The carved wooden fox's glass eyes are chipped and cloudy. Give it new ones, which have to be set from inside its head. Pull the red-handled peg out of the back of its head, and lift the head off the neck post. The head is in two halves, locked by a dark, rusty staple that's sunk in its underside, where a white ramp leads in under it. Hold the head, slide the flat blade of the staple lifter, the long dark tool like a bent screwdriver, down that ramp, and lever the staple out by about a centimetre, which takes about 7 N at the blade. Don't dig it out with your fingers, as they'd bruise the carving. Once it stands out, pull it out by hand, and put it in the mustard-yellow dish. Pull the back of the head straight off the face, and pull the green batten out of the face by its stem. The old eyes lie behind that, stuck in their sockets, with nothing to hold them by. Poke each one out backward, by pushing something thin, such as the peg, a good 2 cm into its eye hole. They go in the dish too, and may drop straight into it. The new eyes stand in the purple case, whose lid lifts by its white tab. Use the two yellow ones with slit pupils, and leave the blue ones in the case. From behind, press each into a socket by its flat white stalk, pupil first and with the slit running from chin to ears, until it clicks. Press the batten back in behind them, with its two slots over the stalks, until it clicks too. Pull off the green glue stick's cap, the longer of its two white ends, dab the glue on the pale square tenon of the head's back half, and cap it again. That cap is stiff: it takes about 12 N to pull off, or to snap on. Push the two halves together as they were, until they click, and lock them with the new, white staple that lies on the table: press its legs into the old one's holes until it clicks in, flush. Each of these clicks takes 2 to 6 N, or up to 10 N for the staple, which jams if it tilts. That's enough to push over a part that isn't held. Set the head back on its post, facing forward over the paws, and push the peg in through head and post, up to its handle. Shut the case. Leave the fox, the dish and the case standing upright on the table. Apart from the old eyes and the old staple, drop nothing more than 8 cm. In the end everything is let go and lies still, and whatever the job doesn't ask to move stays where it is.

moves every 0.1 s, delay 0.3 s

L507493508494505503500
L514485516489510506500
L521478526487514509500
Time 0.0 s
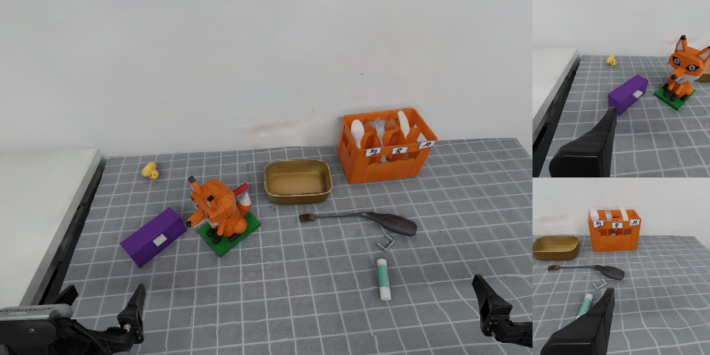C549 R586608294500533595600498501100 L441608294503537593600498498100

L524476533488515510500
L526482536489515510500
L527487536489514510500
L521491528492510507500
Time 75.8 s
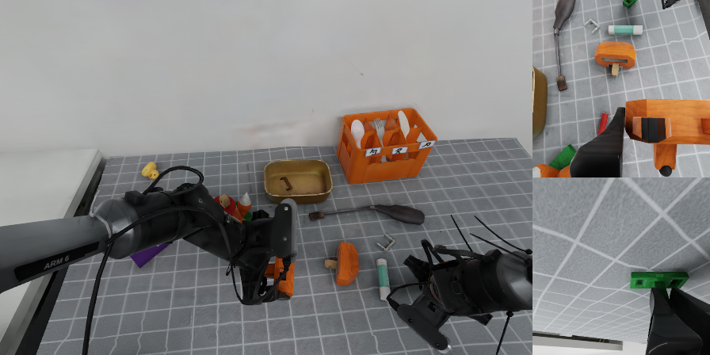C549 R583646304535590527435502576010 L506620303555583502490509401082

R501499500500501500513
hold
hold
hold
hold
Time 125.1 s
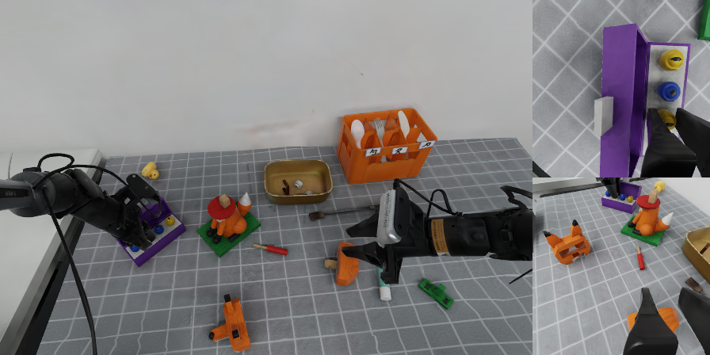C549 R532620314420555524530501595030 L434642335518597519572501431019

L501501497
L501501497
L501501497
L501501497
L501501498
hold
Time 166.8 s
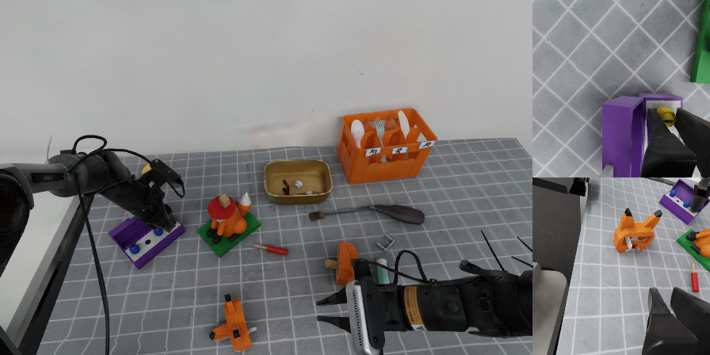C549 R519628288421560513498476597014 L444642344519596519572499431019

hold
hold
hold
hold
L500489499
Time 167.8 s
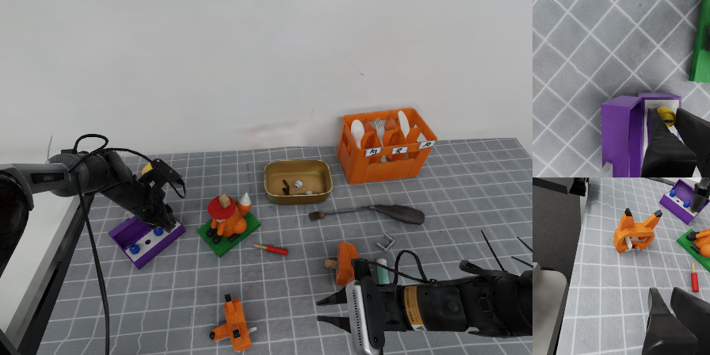C549 R519628288421560513498476597014 L444640344517597519571501430019

R519484502500502505500 L523460487497496490490
R512486499498501506500 L530466485496495486490
R505487499497501507500 L535471483496494484490
R500488499498501507500 L535475483496495484490
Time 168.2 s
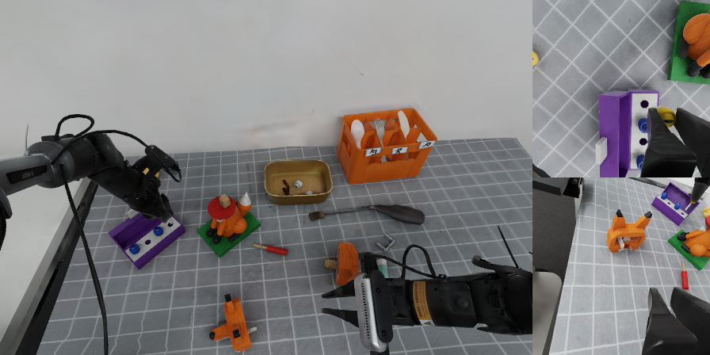C549 R523624291420557517501473596014 L447628341522596517573495431019

R499488500498502508505 L537478480495495483490
R500487500498502508505 L539478479494494482490
R500488500498502507500 L536479481494495483490
R501488500498502507500 L536476481494495482490
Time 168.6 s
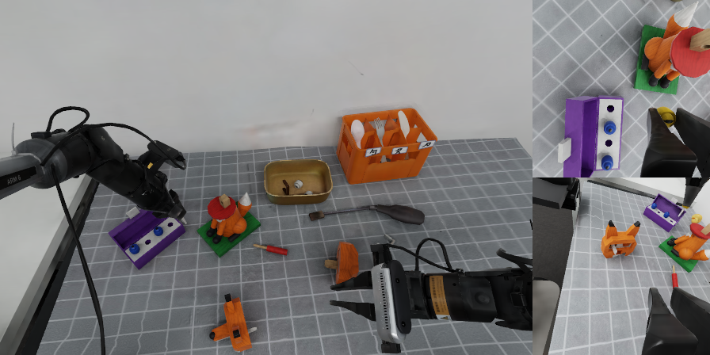C549 R524620292416552517504474597015 L456622337534593514575483436019

R502488500498502507500 L537475480494495482490
R502489500498501507500 L535475480495495483490
R501489500498501507505 L536474480495495482490
R501487500498501507505 L537472480494495482490
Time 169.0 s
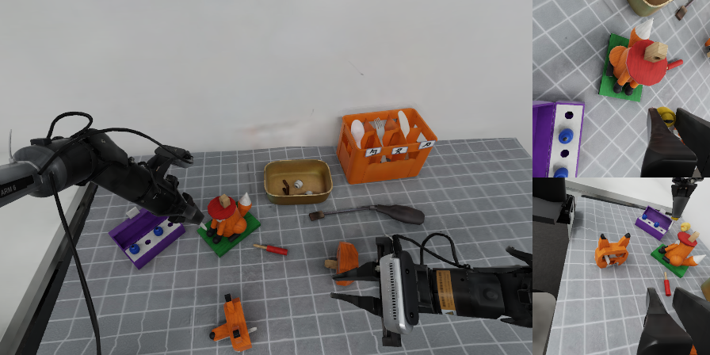C549 R524616294413545520509475596018 L467618330548587511574466442019

R500487500498502507500 L535472481494496483490
R500486501498502508500 L536471481494496482490
R500485503498502508500 L537471480494496481490
R500485504498502508500 L534472481494496482490
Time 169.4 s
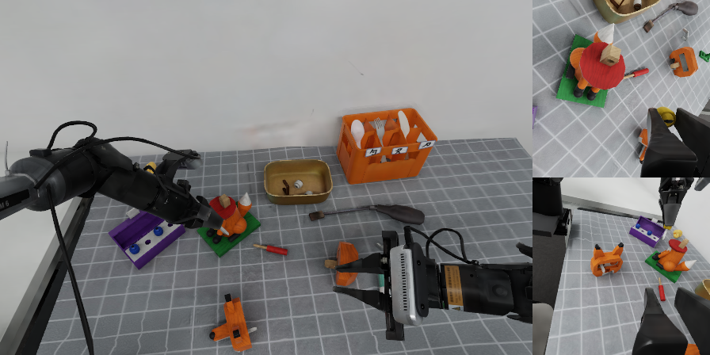C549 R524612295411539521513476596023 L478612324561579509571451449019

R500484504499502508500 L535471480494496482490
R501482505499502509500 L536469479494496481490
R501483505499502508500 L533471481495497482490
R500483505499502509500 L533470482494497481490
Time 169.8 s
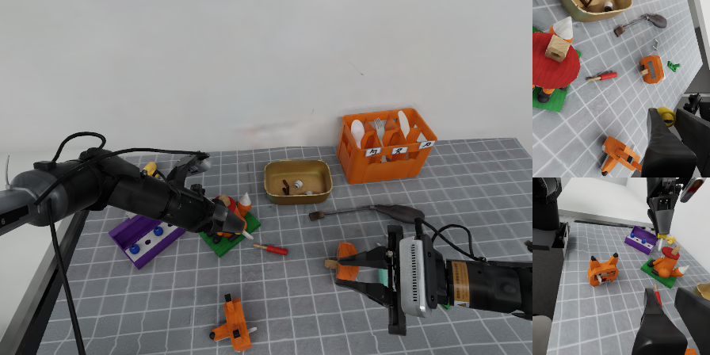C549 R524607296408533523517479596023 L489607318573568507564436458019

R500484504500501508500 L532469483494496481490
R500485504500501508500 L530469483495497482490
R500489504499501506500 L520475489497498487490
R497491504499501504500 L516477492498498489490
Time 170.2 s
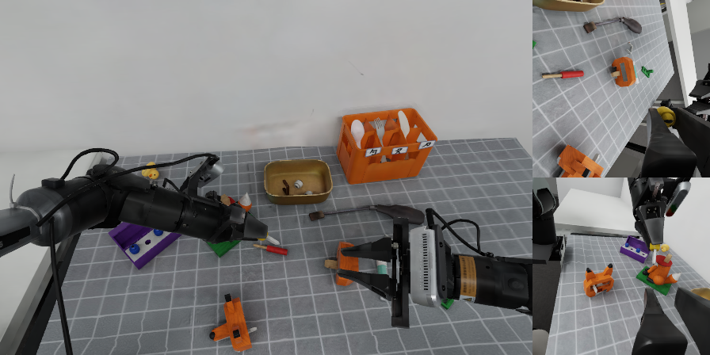C549 R524603298407526525520481596023 L499601312583556506554423467019

R495492504499502503500 L515478492499498490490
R494492504499501503500 L515478492499498490490
R495494504 L513479494499498491490
R496495504 L510481496500499492490
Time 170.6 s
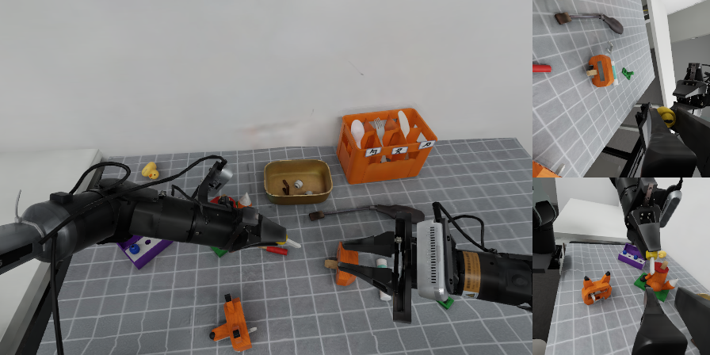C549 R524599299406521526522482596023 L506597308589546506546415473019

R496497503 L509482497500499492490
R497497503499502501500 L508482497500499493490
R497497502 L508482497501499493490
R497497503 L508482497501499493490
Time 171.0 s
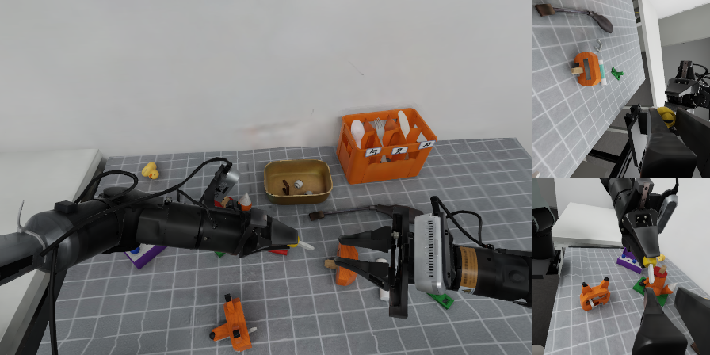C549 R523597299405519526522482596023 L509594306591541507541412476019

R497498502 L506484498501499494490
R498498502 L504485499502500495490
R499499502 L502487500502500496490
R499499502 L501487500503500496490
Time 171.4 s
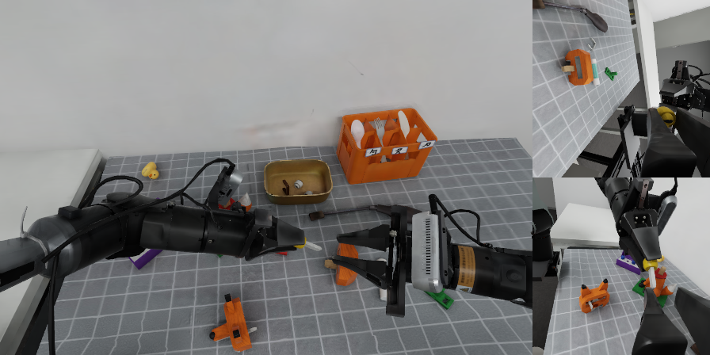C549 R522597300405519526523482596023 L512592305593537507538410479019

L501487500503501496490
L501487501503501497490
L501489500502501497490
L501490500502501497490
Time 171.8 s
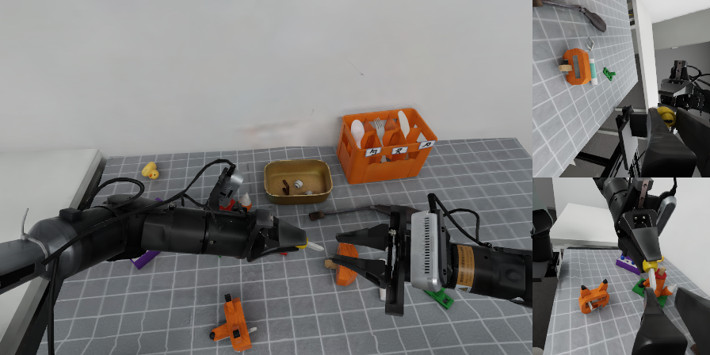C549 R522597300406519527523482596023 L512592304593536508537409480019

L501493500
L501495501
L501498501
L500499501
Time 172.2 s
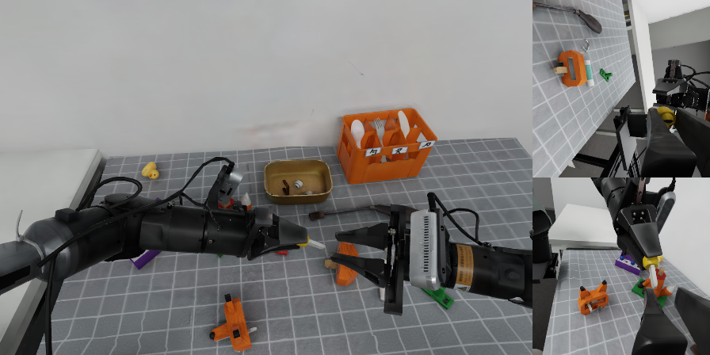C549 R522596300406519527524483596023 L512590304594534508535409478019

hold
hold
R497500500499499501500
R494500501497499501500
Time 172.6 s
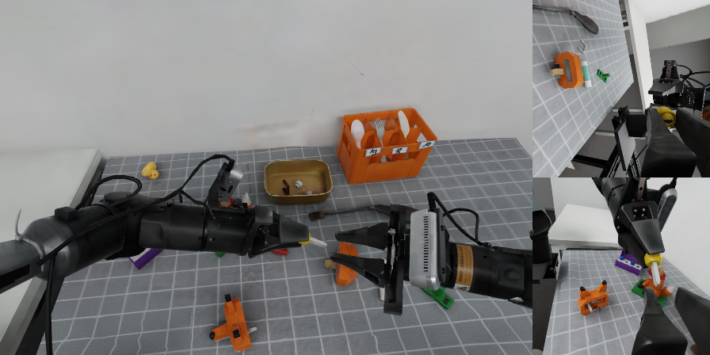C549 R521596300406519527524483596023 L513589304594533507534409477019

R492499501
R492499502
R492500502
R492500502
R492500502
R494501502
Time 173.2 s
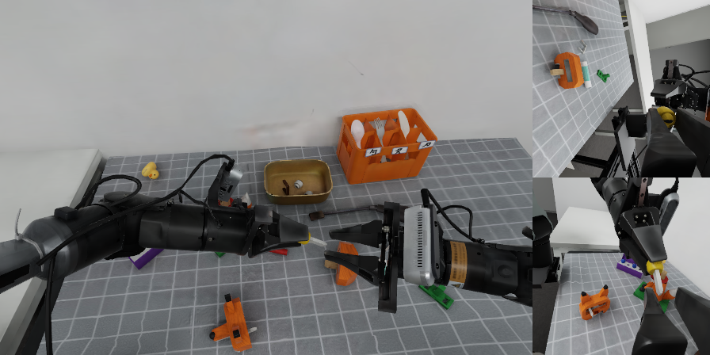C549 R519595301405518526523484596023 L512589304594533507534409477019

R497502502
R499503501
R500503501
R500503500
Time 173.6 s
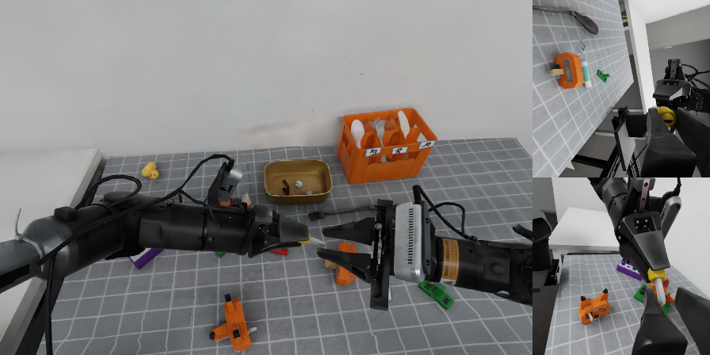C549 R517594301405518526524485596023 L512589304594533508534409477019

R500503500499500500478
R500503500499500500478
R500502500500500500492
hold
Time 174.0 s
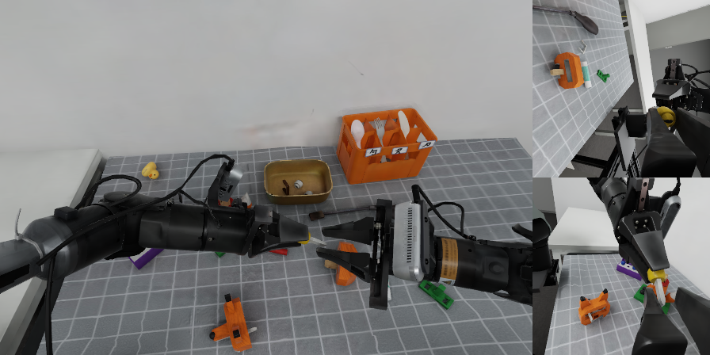C549 R516594301405518526524485596016 L512589304594533508534409477019

hold
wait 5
L500500500499500500516
L500500500499500500516
L500500500499500500512
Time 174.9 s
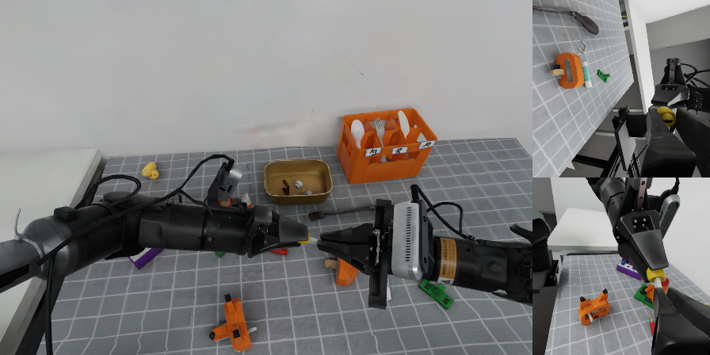C549 R516594301405518526524486596003 L512589304594533508534409477019

hold
hold
hold
L489498498
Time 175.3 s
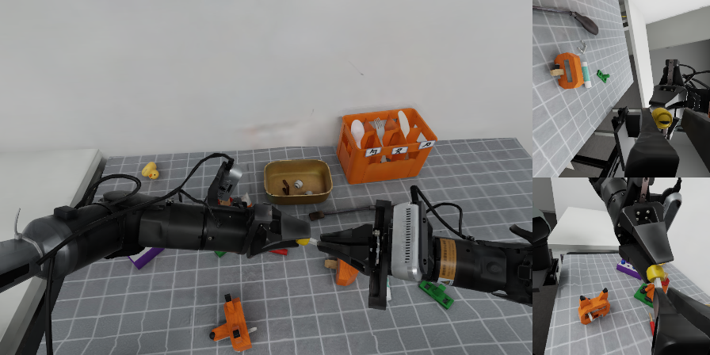C549 R516595301405518526524485596003 L512589304594533508534409477034

L478495498
R501506499500499497498 L467500502503501505500
R503513498500498495498 L462507504507502510500
R503515498500498494498 L467509505507503510500
R504517498501497493498 L470515510510505512500
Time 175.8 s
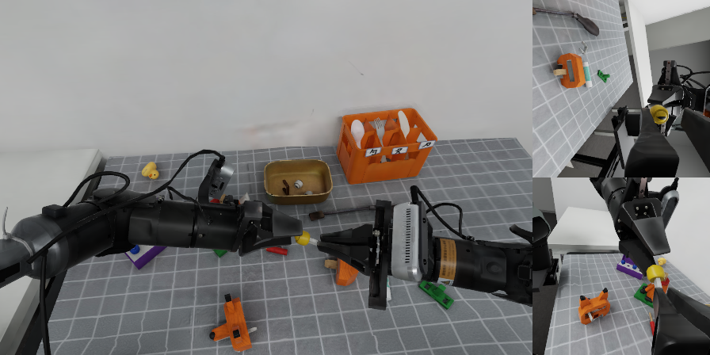C549 R516595301405518526524485596003 L508588305594533508534409477034

R505518499501498493498 L472520514512508515500
R504513499501498494498 L480517511510506511500
R504513499501498494498 L480520513510508512500
R504514499501498494498 L477524516511509514500
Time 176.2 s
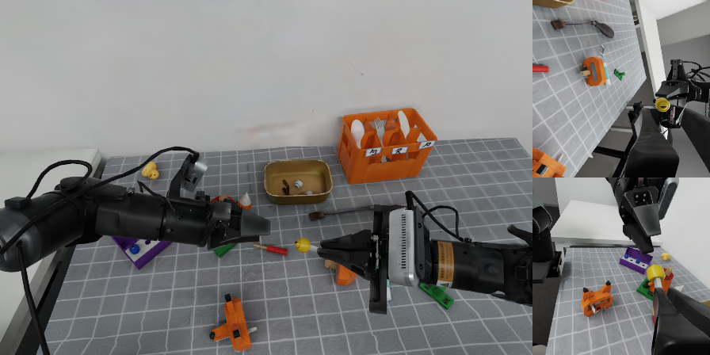C549 R517599300406523524521484597003 L498591308590543507543415469034

R504515500501498494498 L471527520513511516500
R505516500501498493498 L468528521513511517500
R504512500501499495498 L477520514509508512500
R504512499501498495498 L476518515509508511494
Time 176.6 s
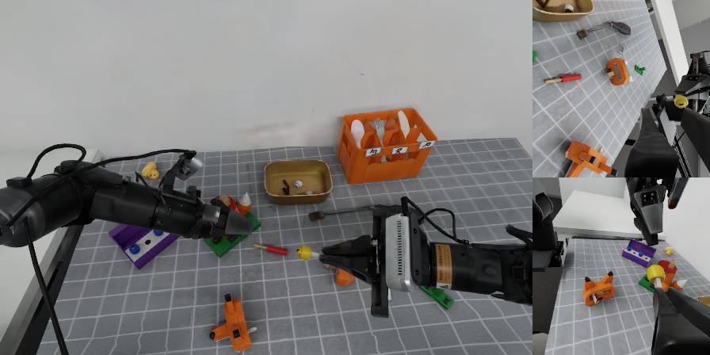C549 R518602300407528522518483597003 L491598313584554505550426455034

R504513499501498494498 L472519518510509513494
R504511499501498495498 L476516515509508511500
R504512500501498495498 L473516515509509511494
R504513500501498494498 L469517517510510512495
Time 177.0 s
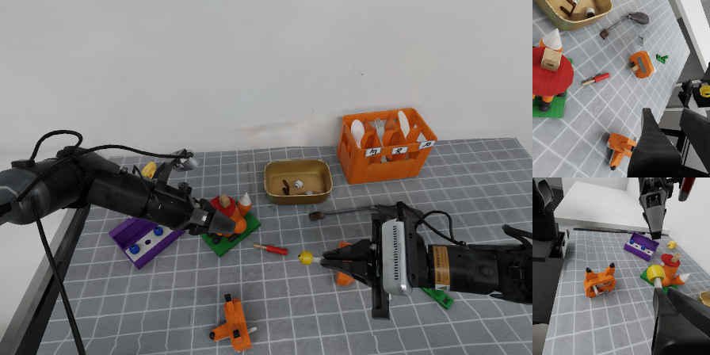C549 R519606299408532521515482597003 L483604318576565503554439442030

R503511500501499495498 L473514515508508511500
R504512500501499495498 L471515515508509511494
R504513499502498495498 L467515517509510512494
R503512499501498495498 L471513515508509511500
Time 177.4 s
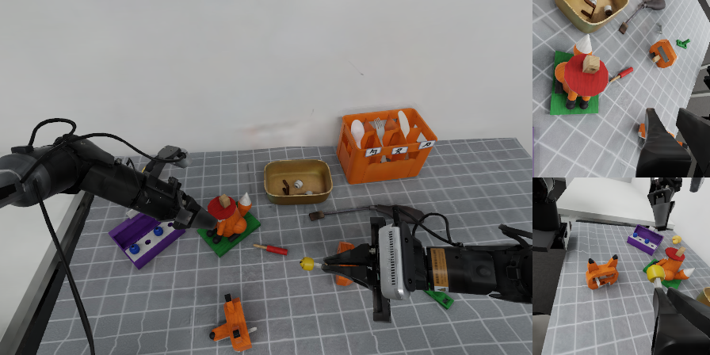C549 R520610299409537519513481597003 L473610324567574502554453430024

R504513499501498494498 L469513515508509511494
R505513499501498494498 L466514517508510512495
R504512499501497495498 L469513515507509511500
R505513499501497494498 L467513516507510511500
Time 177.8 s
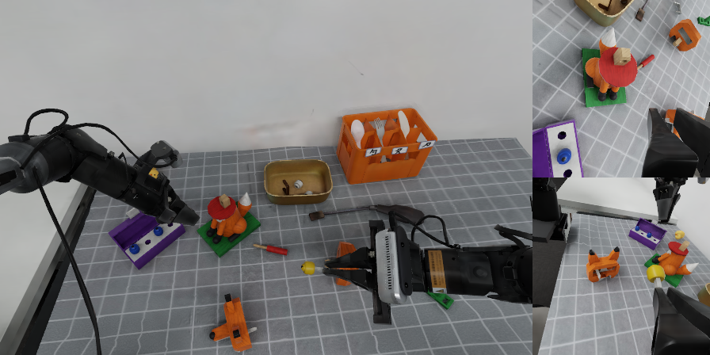C549 R521612299410540518511480597003 L465614328559580502551464422017

R506513499501497494498 L464513517507512512500
R506512500501498495498 L468511516507510511500
R506512501502498494498 L466511516507511511493
R507513500502498494498 L464511517507512512493
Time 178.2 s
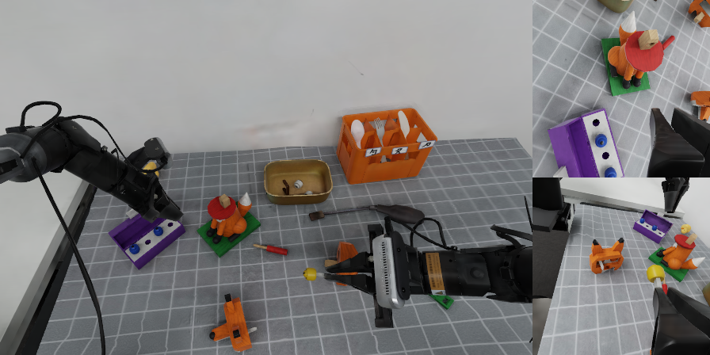C549 R522616298412545516507479598003 L455618333550586502545476414013

R506512500501498494498 L467510517506511510500
R506512500501498494498 L466509518506511511496
R507513499501498494498 L464509519506512511500
R506512500501498495498 L468508516505511510500
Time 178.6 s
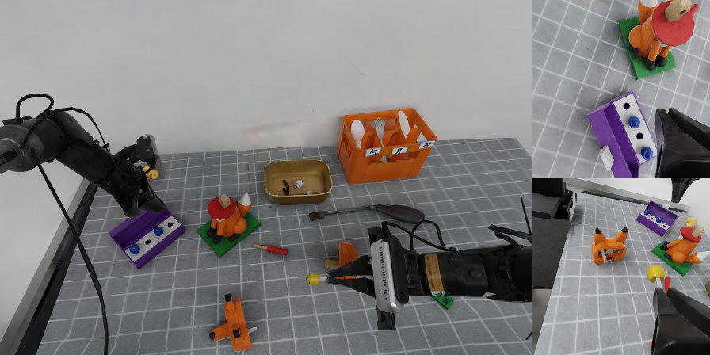C549 R523619298414549515504478597003 L444621339540592503535487407003

R505512500501498495498 L467509516505512510500
R505511500501498495498 L468509516504512510500
R504510500501498495498 L469508516504511510500
R503508500501498496498 L478506510503508507500
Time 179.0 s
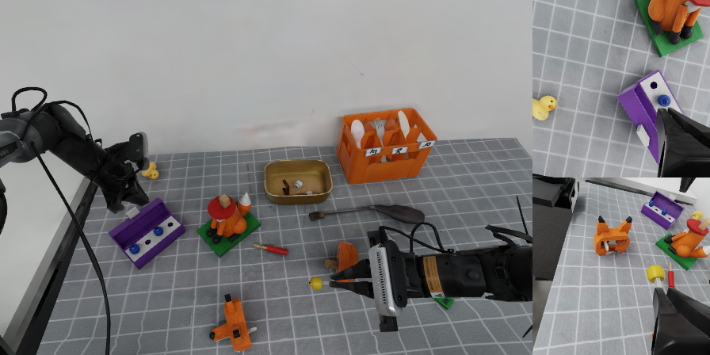C549 R525622298416553514502478597003 L434624345531595504524497403000

R499507500501498497498 L483509505501507505500
R496506500501498497498 L486511503500506504500
R495505501501498498498 L486512503499506504500
R495503503 L487511502499505504500
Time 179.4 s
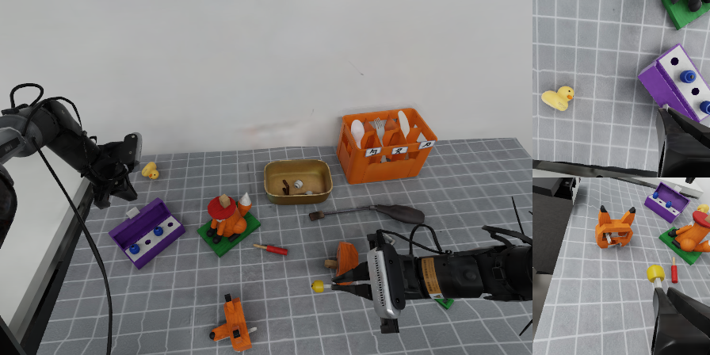C549 R526625297418556513500478597003 L425627349523597505513502401000

R495501505 L489509501499504503500
R495501505502500499498 L491508501500504503500
R495501505 L491507501500504502500
R495501505502500498498 L491507501500504502500
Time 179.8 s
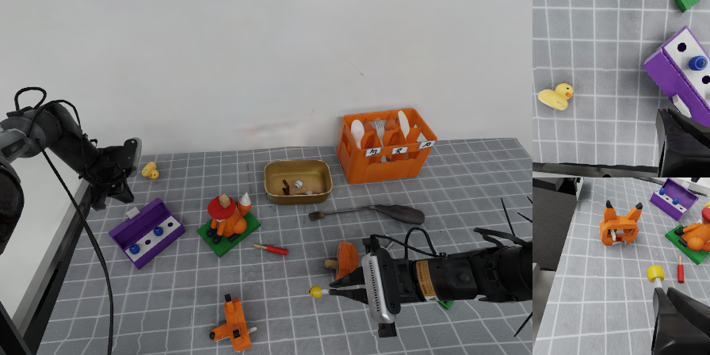C549 R525627296419558511497478598003 L422630350520598503507501400000

R496501505 L491507502500503502500
R497500505 L493505501
R498499505 L495503500
R498499505 L496501500
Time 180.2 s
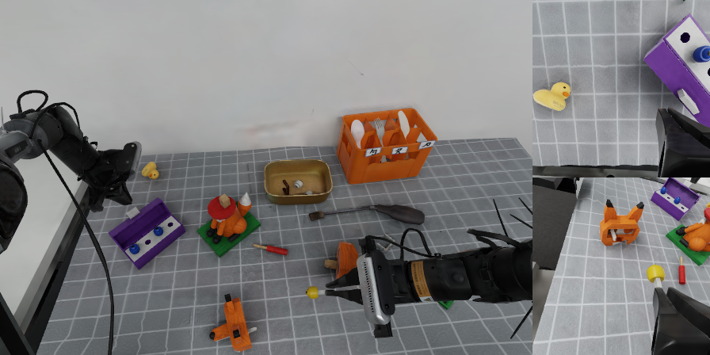C549 R523628296420559511497478597003 L419633351519598501503501400000

R499499504 L497501500
R499499504 L497501500
R499499503 L497501500
R499499502 L497501500
L498501500
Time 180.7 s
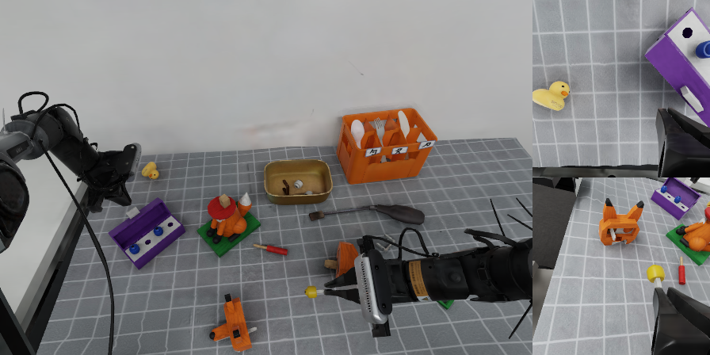C549 R523628297420559511497477597003 L419633351518598501502500400000

hold
hold
hold
L502511500
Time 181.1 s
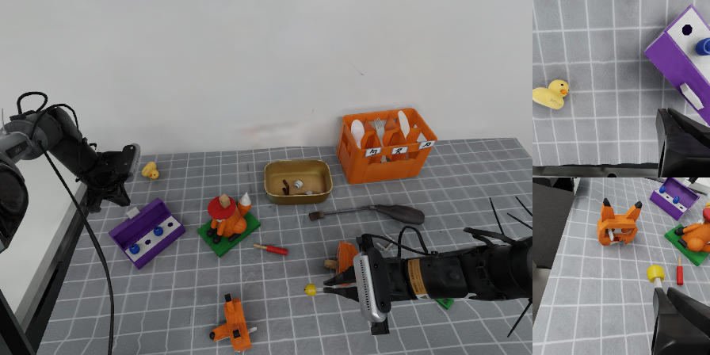C549 R523628297420559512497477597003 L418633351518598501502500400000

L505522500501501501500
L509516495
L512505492
L516494489
L517487489
L519484488
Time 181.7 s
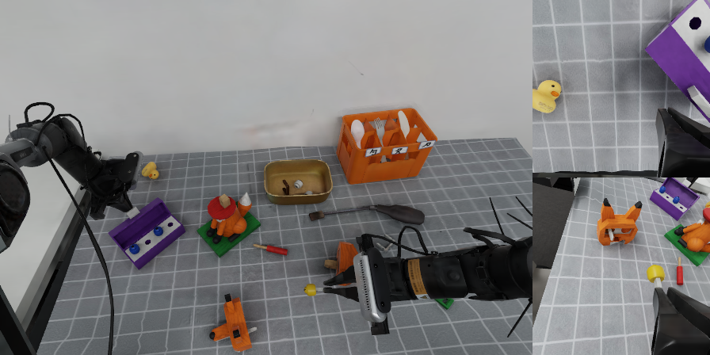C549 R523628297420559512497477597003 L419638349517599501502501400000

L522483484
L524486482
L524490482
L524497481
